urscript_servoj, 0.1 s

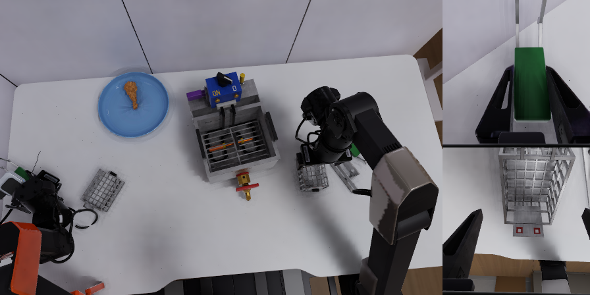R joints 16 123 -112 84 3 14, 310 -233 81, -15 1 -99, 2 -100 -1, 91. L joints 13 111 -20 -67 30 -16, 358 508 47, 61 68 -41, 74 -67 0, 28. Camera 168 20 837, 27 -3 -96, -10 -100 0
servoj([0.2746, 2.1442, -1.9480, 1.4737, 0.0572, 0.2523]) # right
rq_move(6) # right
servoj([0.2187, 1.9449, -0.3476, -1.1645, 0.5232, -0.2809]) # left
rq_move(179) # left

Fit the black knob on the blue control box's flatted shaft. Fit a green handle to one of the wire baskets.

servoj([0.2711, 2.1626, -1.9638, 1.4949, 0.0540, 0.2560]) # right
rq_move(2) # right
rq_move(255) # left
